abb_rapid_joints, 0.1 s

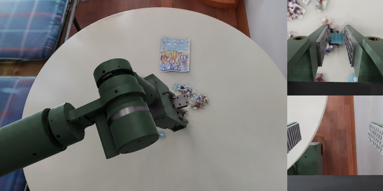R joints 123 -86 73 134 15 -146 -151, 321 -433 131, 32 1 -95, -2 -100 -2, 85. L joints -127 -120 147 -54 -17 75 6, 489 -93 20, 18 -36 -92, -93 -37 -4, 23. Camera 279 -48 604, 41 10 -91, 12 -99 -6
T_ROB_R: MoveAbsJ [123.0,-86.1,73.2,133.8,15.2,-145.6,-150.7], vmax, fine, tool0;
T_ROB_R: g_MoveTo 85.2;
T_ROB_L: MoveAbsJ [-127.2,-120.2,146.7,-54.2,-17.2,74.6,5.9], vmax, fine, tool0;
T_ROB_L: g_MoveTo 22.5;

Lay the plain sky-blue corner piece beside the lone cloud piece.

T_ROB_L: MoveAbsJ [-127.1,-120.2,146.8,-54.5,-17.2,74.8,5.6], vmax, fine, tool0;
T_ROB_L: g_MoveTo 20.9;
